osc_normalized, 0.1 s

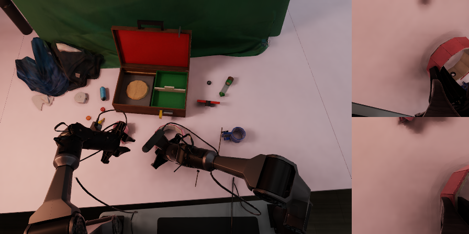R 262 121 46, 37 42 -83, 74 -67 -1, 9. L 261 220 135, 15 -50 -85, 75 -50 43, 31. Camera -2 56 903, 42 -1 -91, -7 -100 -2

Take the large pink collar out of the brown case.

[0.000, -0.004, -0.001, 0.000, 0.000, 0.000, 0.95, 0.000, 0.000, 0.000, 0.000, 0.000, 0.000, 0.36]
